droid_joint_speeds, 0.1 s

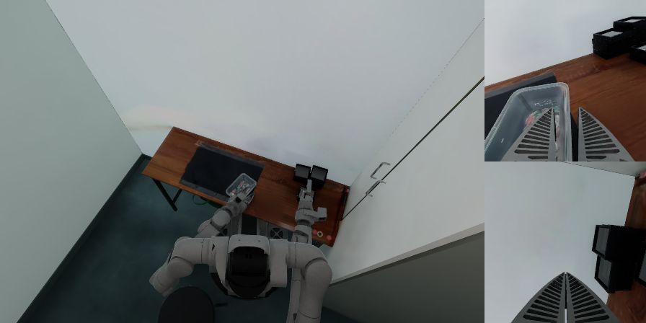R joints -142 6 -1 -153 80 7 -14, 424 -303 218, 97 -21 -14, -16 -6 -99, 0. L joints 110 32 24 -143 -5 45 1, 434 7 43, 75 -45 -49, -59 -79 -18, 37. Camera -182 3 1397, 52 4 -85, 5 -100 -1

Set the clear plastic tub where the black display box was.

[0.00, 0.00, 0.00, 0.00, 0.00, 0.00, 0.00, 1.00, 0.00, -0.03, 0.00, -0.03, -0.03, 0.08, -0.01, 0.68]
